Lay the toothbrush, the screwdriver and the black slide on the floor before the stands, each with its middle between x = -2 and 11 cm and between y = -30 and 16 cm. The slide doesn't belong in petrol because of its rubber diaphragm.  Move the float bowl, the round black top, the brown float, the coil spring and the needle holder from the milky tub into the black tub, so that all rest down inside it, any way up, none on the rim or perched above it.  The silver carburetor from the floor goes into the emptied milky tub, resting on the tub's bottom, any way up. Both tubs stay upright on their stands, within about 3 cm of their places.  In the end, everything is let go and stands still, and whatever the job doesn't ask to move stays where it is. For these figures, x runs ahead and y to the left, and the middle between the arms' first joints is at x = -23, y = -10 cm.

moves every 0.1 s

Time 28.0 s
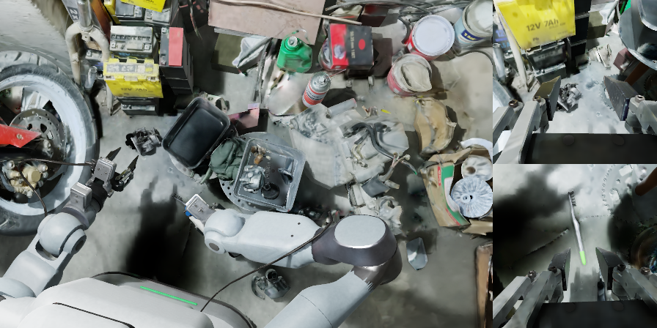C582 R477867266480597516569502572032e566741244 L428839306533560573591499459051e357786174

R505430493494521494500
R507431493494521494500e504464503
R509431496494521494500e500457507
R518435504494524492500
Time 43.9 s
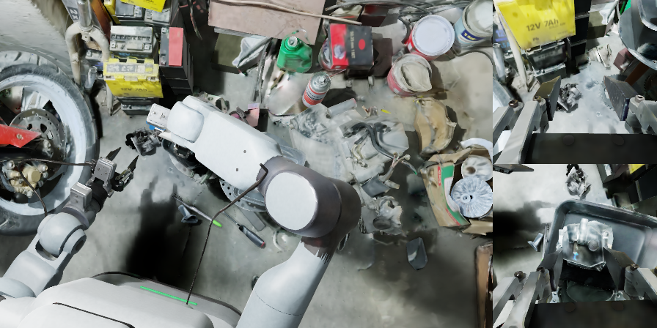C582 R468824310486599505535500594048e533692263 L428839306533560573591499459051e357786174

R500530501499501498490
R500520501
R499514501e486502506
R499507502e488497503
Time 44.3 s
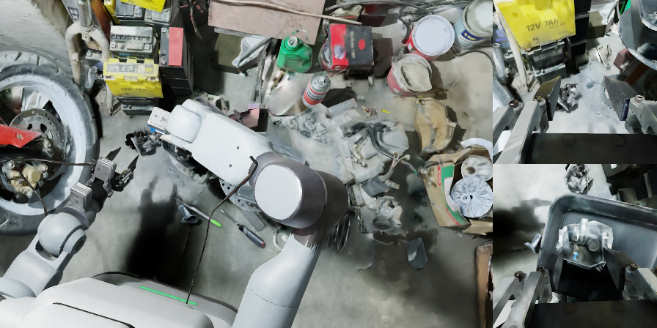C582 R467834310488599504536501593048e529697266 L428839306533560573591499459051e357786174

R501502502
R501499502
hold
hold
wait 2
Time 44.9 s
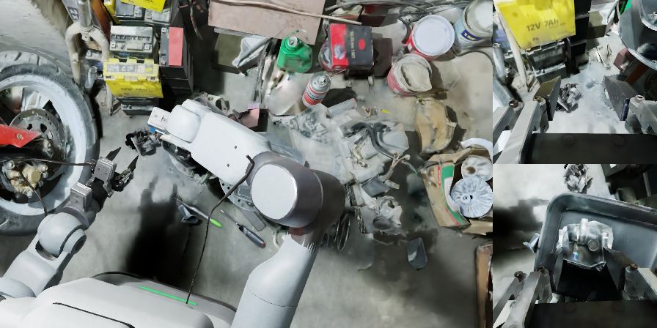C582 R468834310488599504536500593048e528697266 L428839306533560573591499459051e357786174

R500500501500500499514
R500500500500500499514
R500500501500500500512
hold
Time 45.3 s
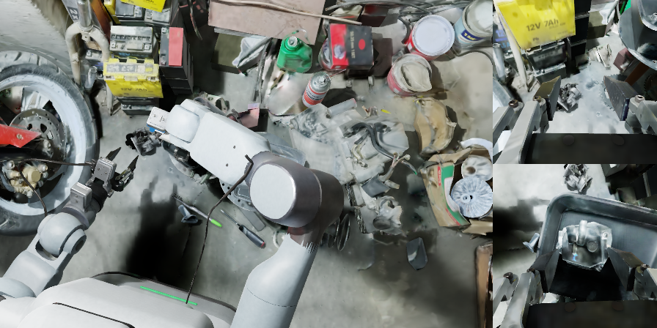C582 R467834310489599504536500593060e528696266 L428839306533560573591499459051e357786174

hold
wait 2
R501491499
R502482499
R509473495500505499500
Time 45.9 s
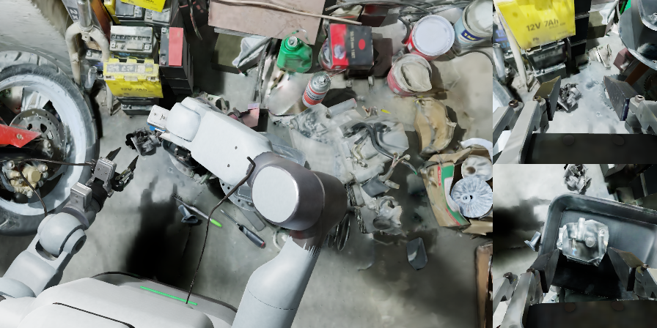C582 R469829310489599504537500593060e529693264 L428839306533560573591499459051e357786174

R515470490500510499500
R525478483501521498500
R531488478502530497500e515475481
R537497471501532496500e513478482
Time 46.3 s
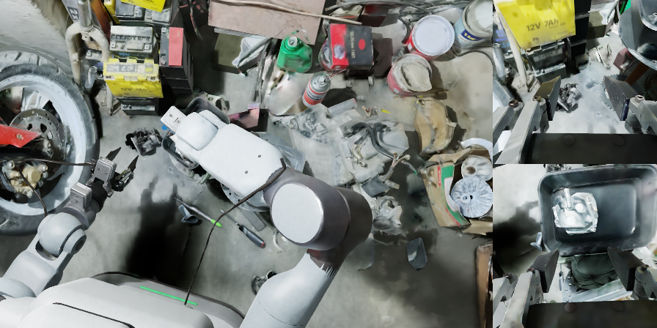C582 R479822304494599509567498574060e536684257 L428839306533560573591499459051e357786174

R539498472501532496500
R540499472501532496500
R539499472502532497500
R538500471504533498500
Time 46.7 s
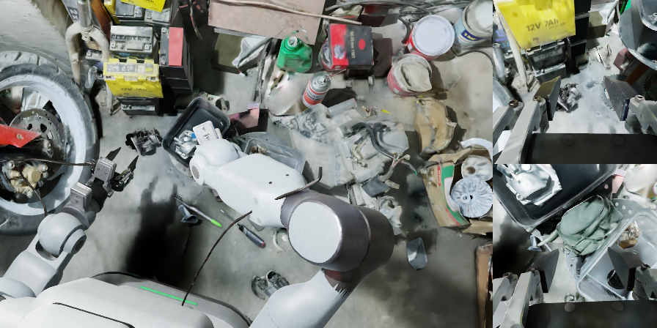C582 R495821294503599513594493533060e543679250 L428839306533560573591499459051e357786174

R539501471505533499500e541509478
R538502470505532499500e550521476
R534504469505533500500
R528504473505530500500
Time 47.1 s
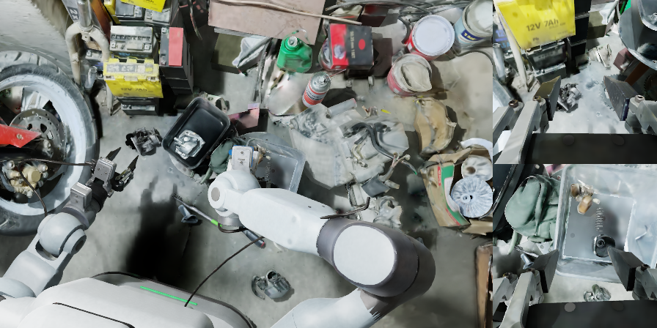C582 R511822285513597519598490484060e558684241 L428839306533560573591499459051e357786174

R527505476504527500500e541534477
R519511482503519501500e536537481
R512515487502512501500
R507515493500506501500
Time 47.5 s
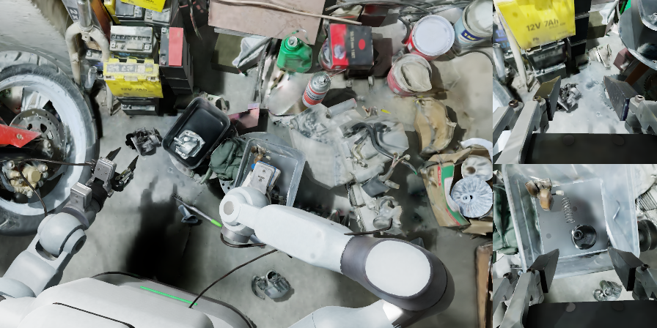C582 R519826279517597519591492459060e569695235 L428839306533560573591499459051e357786174

R505515497e514528494
R503509500e513525494
R499504498
hold
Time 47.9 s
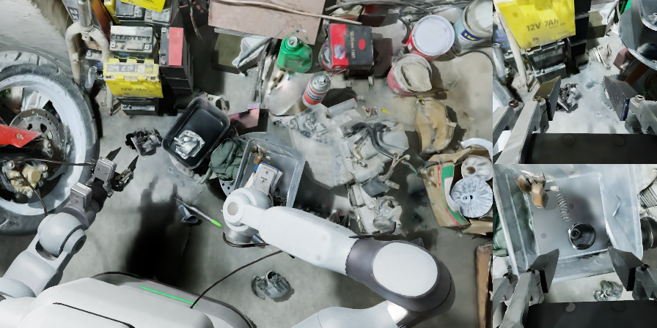C582 R519829278517597518591492459060e573702234 L428839306533560573591499459051e357786174

hold
hold
R501507501500499500500
R503514502500498500500
R505523503500497500500e507527499
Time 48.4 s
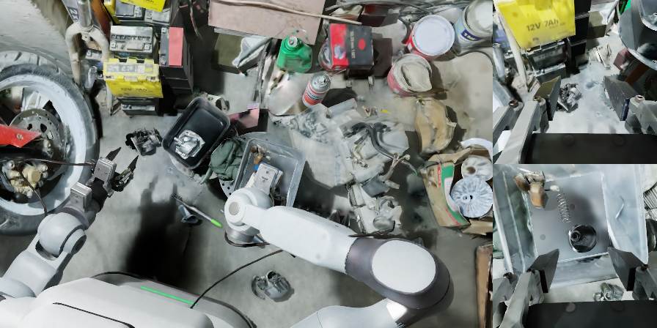C582 R520831279517597519591492460060e573703234 L428839306533560573591499459051e357786174

R506528504500496499500e509534498
R505528502
R503523503
R502516503
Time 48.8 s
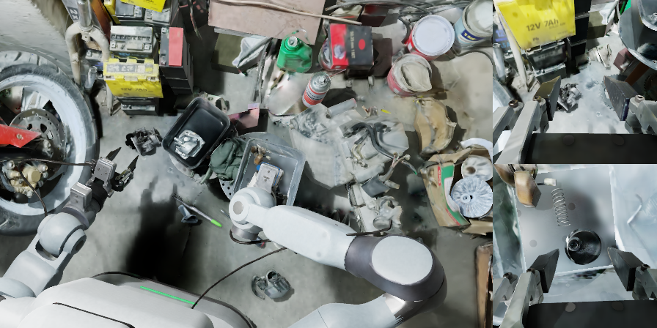C582 R522842281517597520593491463060e575714235 L428839306533560573591499459051e357786174

R503512502e504516497
R501506501e505512495
R500502500
hold
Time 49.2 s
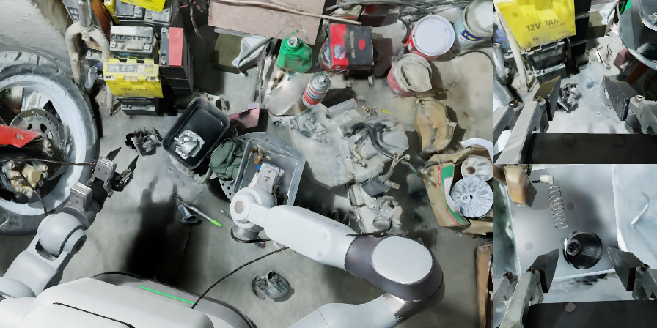C582 R522844281517597520593491463060e575717234 L428839306533560573591499459051e357786174

hold
hold
R500500500500500500460
R500500500500500500460
R500500500500500500460
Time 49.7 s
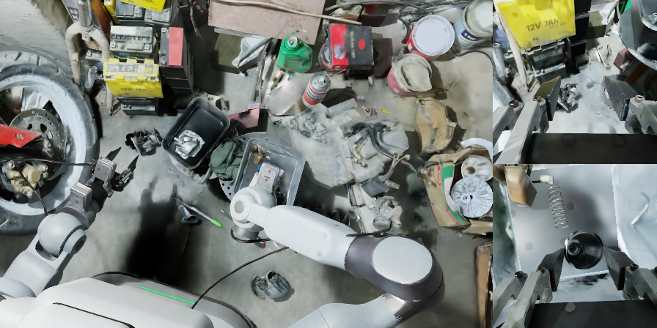C582 R522844281517597520593491463048e575717234 L428839306533560573591499459051e357786174

R500500500500500500460
R500500500500500500460
R500500500500500500460
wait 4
R500491501
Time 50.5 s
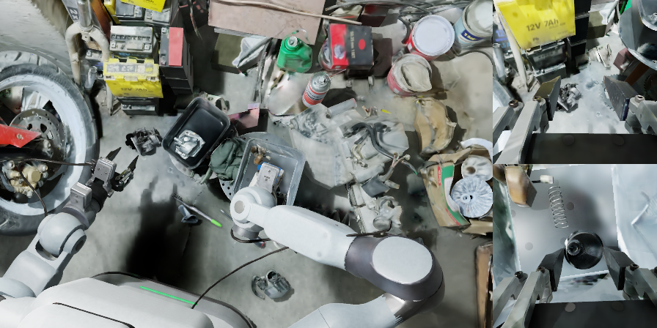C582 R522844281517597519593491463048e576717234 L428839306533560573591499459051e357786174

R500482501
R499465503
R498453503e513492476
R484451518501494501490e506496489
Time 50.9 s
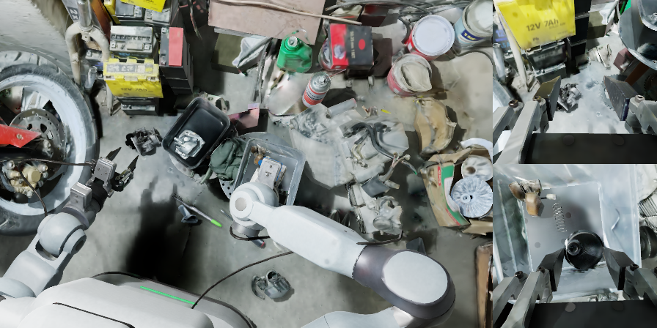C582 R522830283517597519593490464048e577712230 L428839306533560573591499459051e357786174

R470457529500489502490
R459473543501484501490
R455488550501481500490
R452497550500480500490e472518540
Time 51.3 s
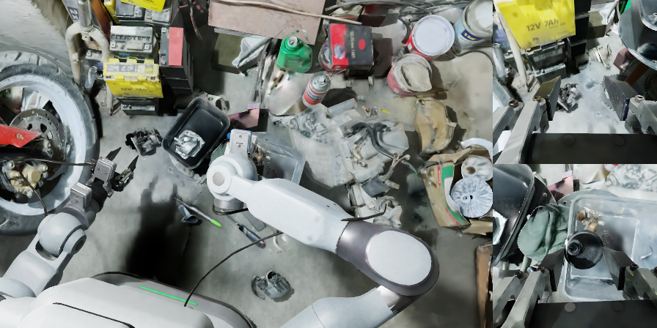C582 R505820299511597522599491489048e569710241 L428839306533560573591499459051e357786174

R453499550500481500490e473525536
R451502549500481501490
R451502550501481501490
R456508548501481500490
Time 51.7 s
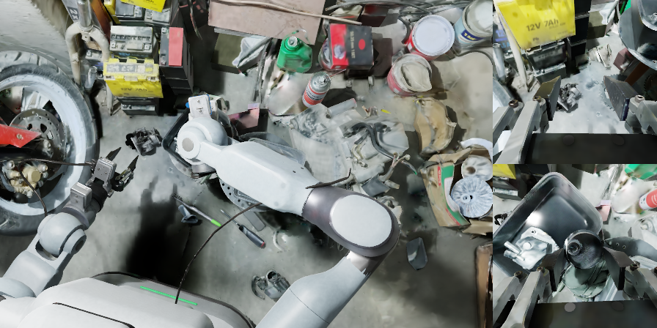C582 R485821318504597525598492519048e556717255 L428839306533560573591499459051e357786174

R458513547501481500490
R475528530501490500490
R490540516
R499540503e486512508
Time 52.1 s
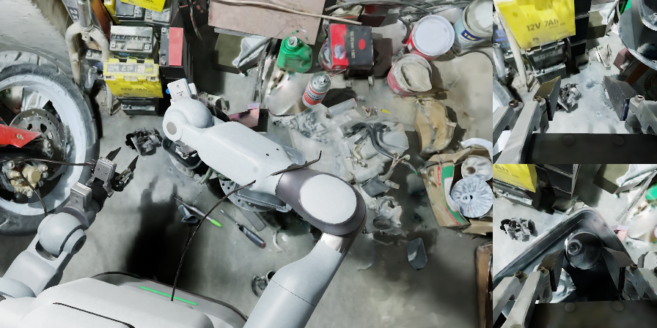C582 R475832329500597526595492532048e546724263 L428839306533560573591499459051e357786174

R500531501e488503507
R504520503
R503515501
R500508499
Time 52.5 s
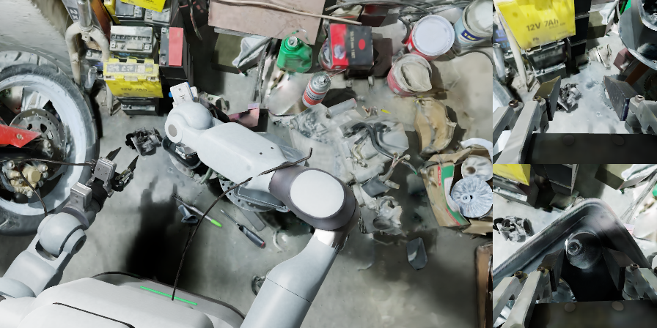C582 R475840329500597526595491531048e543726264 L428839306533560573591499459051e357786174

R500503500e497495502
Re497494502
hold
hold
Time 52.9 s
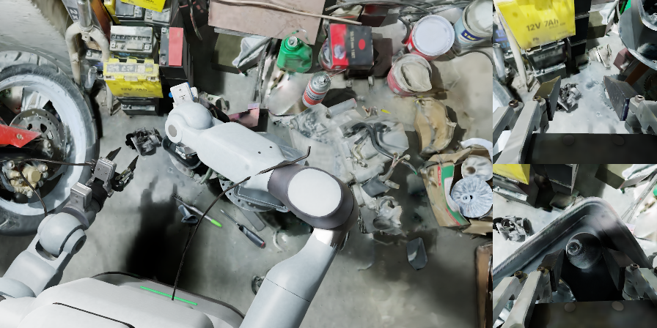C582 R475840330500597526595491531048e542725265 L428839306533560573591499459051e357786174

hold
hold
R500500500500500500514
R500500500500500500508
R500500499500500500506
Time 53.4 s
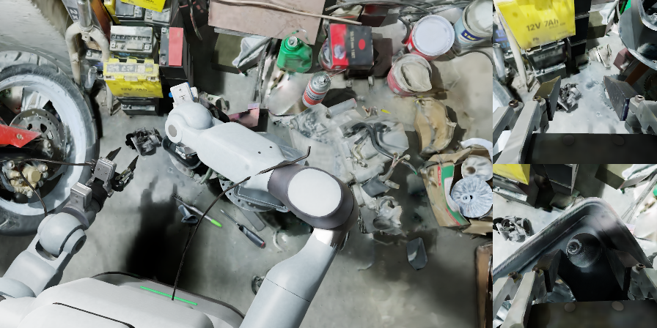C582 R475840330500597526595491531055e542725265 L428839306533560573591499459051e357786174

R500500499
R500500499
hold
R500492498
R500483495
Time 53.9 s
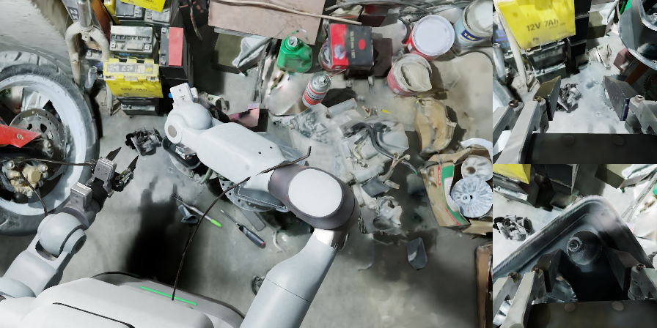C582 R476839329501597526595491531055e543723264 L428839306533560573591499459051e357786174

R500467492
R500455487e510465493
R517459477500505503500e527466481
R536469467500511504500
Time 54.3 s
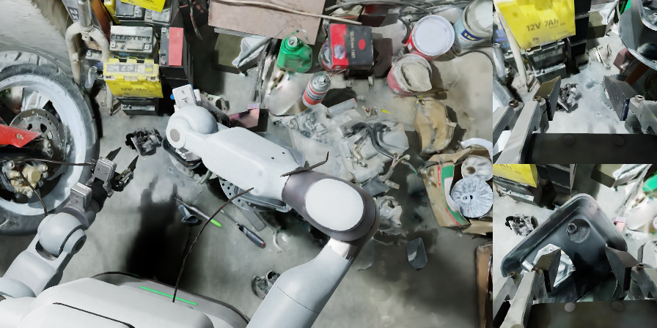C582 R481824322500597525597494525055e551713258 L428839306533560573591499459051e357786174

R551486460500515505500
R549494457500515505500
R553501455499516505500
R552500457499515506500e549512440
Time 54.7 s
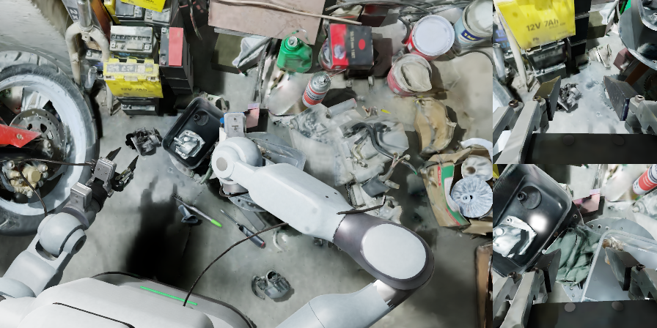C582 R503821306498597526600501502055e571711239 L428839306533560573591499459051e357786174

R548502460499514506500e543516439
R542504464499514505500
R531510473499510504500
R524517481499507503500
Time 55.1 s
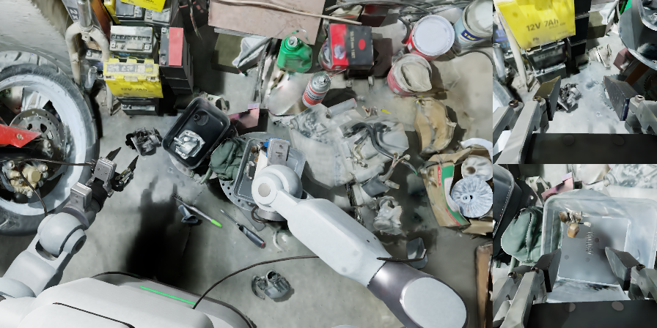C582 R519824294497597526598508484055e583715219 L428839306533560573591499459051e357786174

R512518490499504502500
R504516496
R501509500
R501504500e501506499
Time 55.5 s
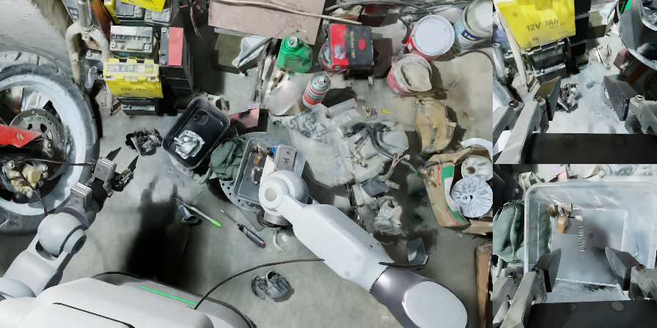C582 R521828292496597525598509482055e584717216 L428839306533560573591499459051e357786174

hold
hold
hold
hold
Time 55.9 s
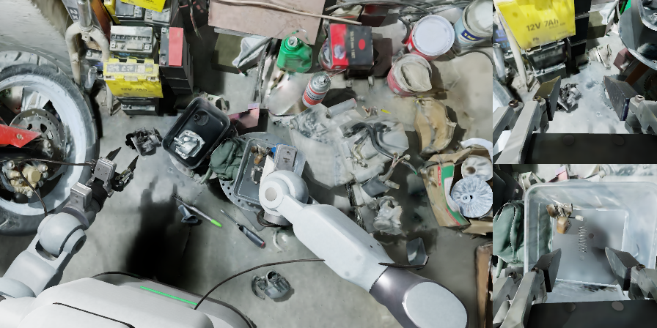C582 R521829292496597525598509482055e584719216 L428839306533560573591499459051e357786174

R500506502500501499472
R500513503500501500472
R498521505500502500480
R500527506500503500494
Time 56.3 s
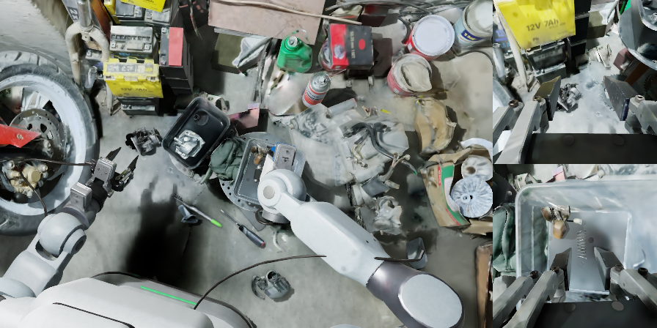C582 R521834294497597526598509480029e583721219 L428839306533560573591499459051e357786174

R498526505
R500522504
R499516503e498513505
R500512502e499512502
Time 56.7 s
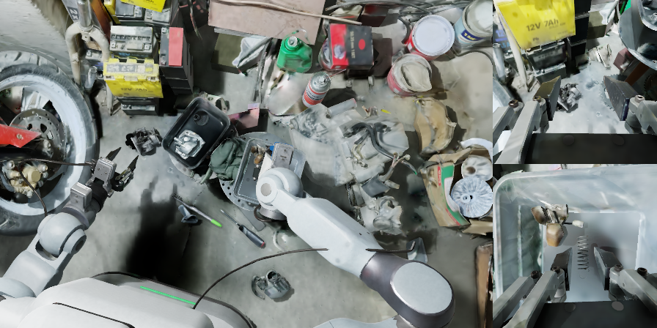C582 R521842296497597526597508479028e582725222 L428839306533560573591499459051e357786174

R499506501
R499501501
R498500501
hold
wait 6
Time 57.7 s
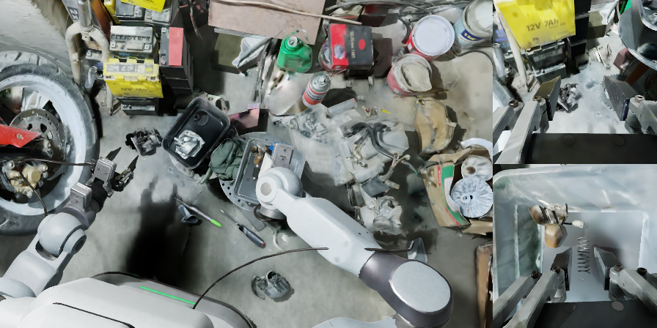C582 R520843296497597525597509479028e582726223 L428839306533560573591499459051e357786174

R500500500500500500472
R500500500500500500472
R500500500500500500482
R500500500500500500488
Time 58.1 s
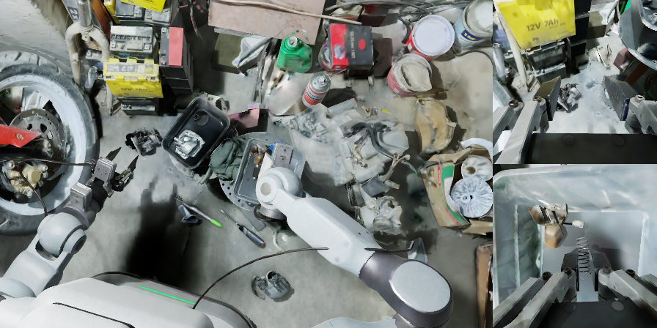C582 R520843296497597525597509479013e582726222 L428839306533560573591499459051e357786174

R500500500500500500488
R500500500500500500488
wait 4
R500491500
R500482499
R500465500
R499454499
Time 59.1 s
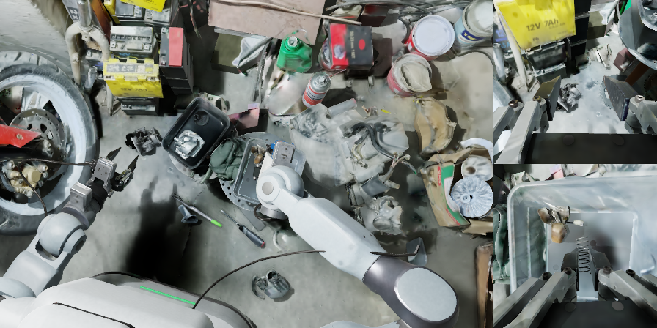C582 R521834295497597525597508478013e582723221 L428839306533560573591499459051e357786174

R487450508501493500490
R475454513500486499490e496489508
R458471523500476499490e485495531
R446487531499470500490
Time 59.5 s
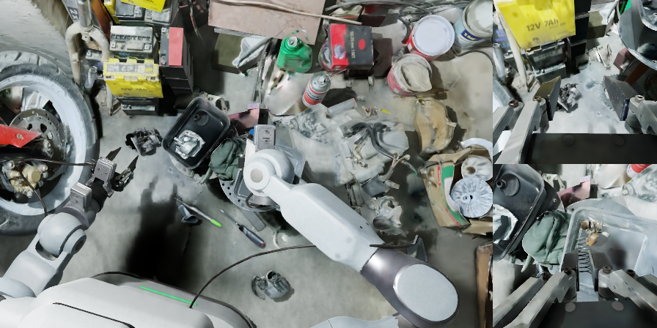C582 R507820301491597522600508505013e578716228 L428839306533560573591499459051e357786174

R444497532498468499490
R446497535500468499490
R449500534501468499490e426425558
R455501536502469498490e422443548
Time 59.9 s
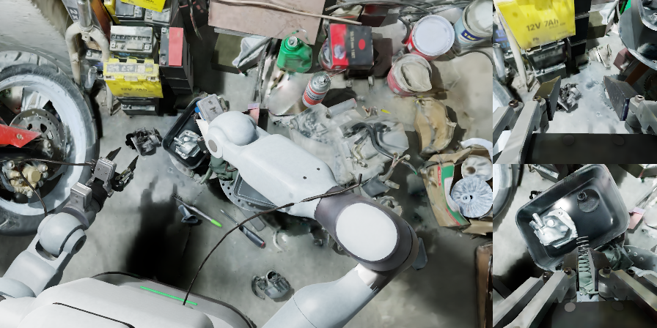C582 R481819313480597515585510552013e556700251 L428839306533560573591499459051e357786174

R463509534502472499490
R465516530502474500490
R479531518500487500490e467516523
R489539511e475519518
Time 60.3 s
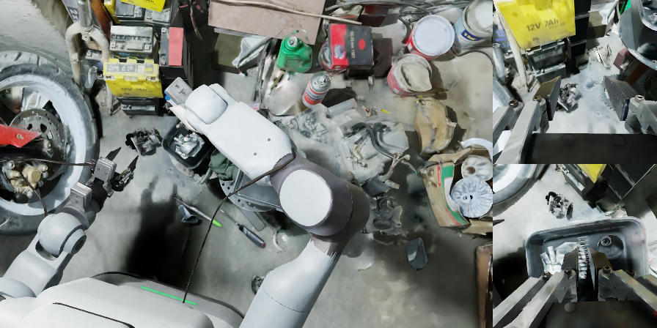C582 R468826322476597510566509574013e539699263 L428839306533560573591499459051e357786174

R502537505
R503530502
R502520502
R501515501
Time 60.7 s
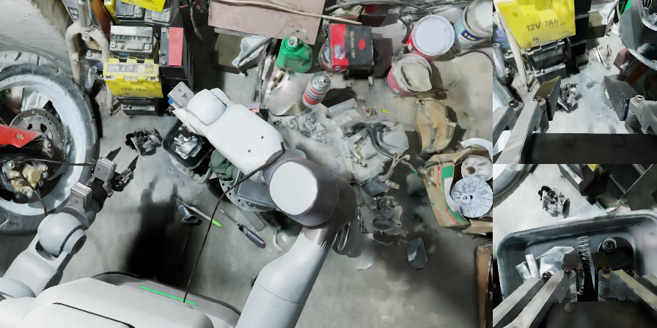C582 R468839323477597510567509574013e535707266 L428839306533560573591499459051e357786174

R501507501e494500502
R502503501e496496501
R502499501
R502499501
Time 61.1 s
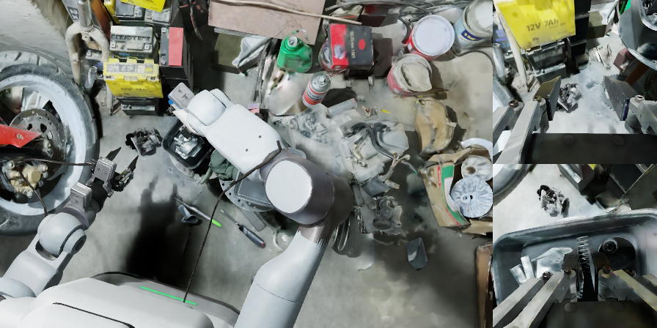C582 R468840323477597510567509574013e534707267 L428839306533560573591499459051e357786174

hold
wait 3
R500500500500500500514
R500500500500500500508
R500500500500500500506
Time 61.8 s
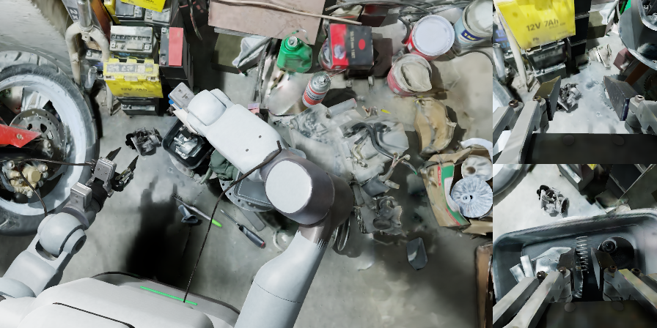C582 R468840323477597510567508574020e534707267 L428839306533560573591499459051e357786174

hold
hold
hold
R502491499
R504481498
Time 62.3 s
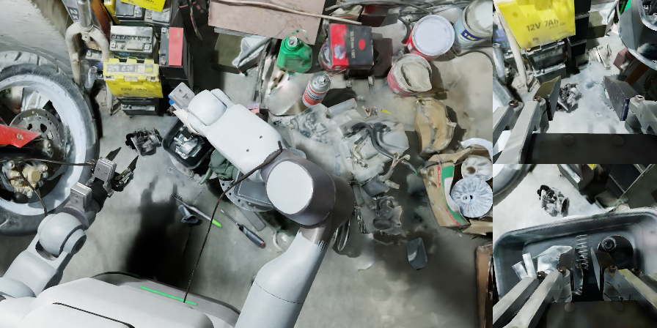C582 R469838323477597510567508574020e535704266 L428839306533560573591499459051e357786174

R510465495
R513453491
R533461483501497498500
R550475474500494495500
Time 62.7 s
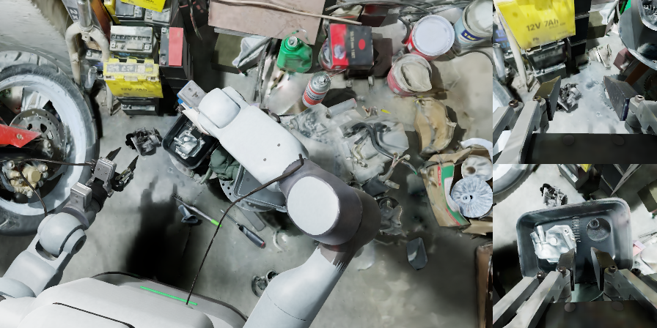C582 R479823319479597510565506576020e542692258 L428839306533560573591499459051e357786174

R563491467499494493500e521468472
R563497468499494494500e517472473
R561502468499494494500
R557504471499495494500
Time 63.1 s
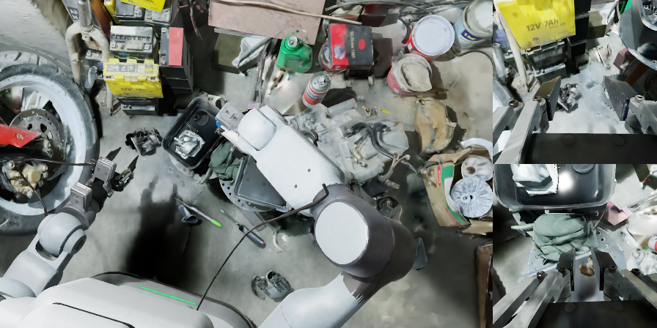C582 R505821307487599508558501581020e550683248 L428839306533560573591499459051e357786174

R542510477499496496500
R532516483499497497500e498494498
R516518490e489496507
R507516496
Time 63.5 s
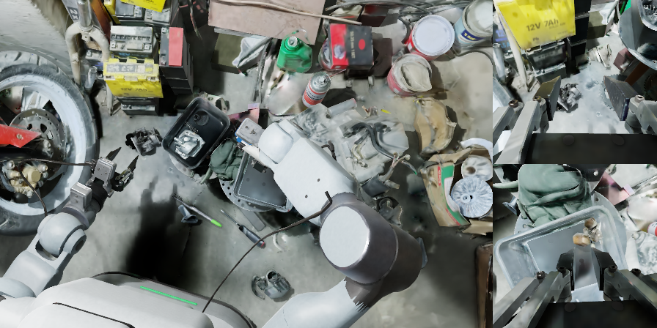C582 R515827301490599507555500583020e551681246 L428839306533560573591499459051e357786174

R502509500
R501504500
hold
hold
hold
